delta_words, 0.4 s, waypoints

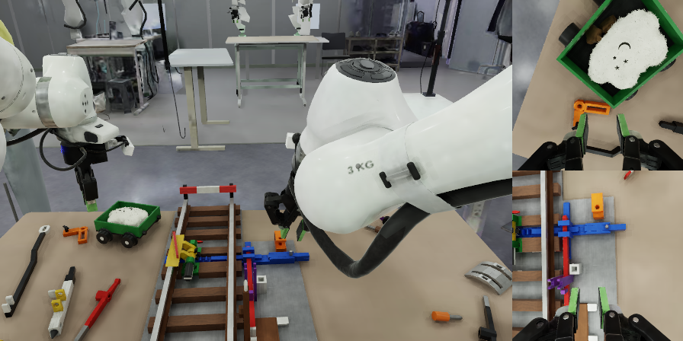R 62 392 566, -19 91 38, 98 19 4, 21. L -406 461 791, -1 100 -2, 53 -1 -85, 34. Camera 557, 0 43 90, 100 1 0

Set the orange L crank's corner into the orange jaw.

R right 101 up 34 near 9 tipnear 5 tipleft 6 close 1 L left 82 down 37 away 9 cw 12 open 1
